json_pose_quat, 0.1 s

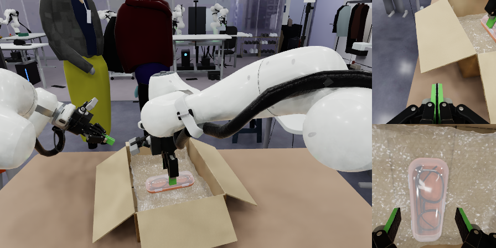R 561 45 55, 0 0 -100, 96 28 0, 85. L 742 289 89, 9 -81 -58, -99 -11 0, 0. Camera -119 -19 554, 91 1 -41, 1 -100 -1
{"right": {"position": [0.561, 0.045, 0.055], "rotation": [0.001, 0.599, 0.801, 0.001], "gripper": 0.085}, "left": {"position": [0.742, 0.289, 0.089], "rotation": [0.307, 0.663, -0.592, 0.341], "gripper": 0.000}}

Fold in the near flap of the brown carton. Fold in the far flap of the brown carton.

{"right": {"position": [0.556, 0.042, 0.115], "rotation": [-0.007, 0.602, 0.798, 0.004]}}
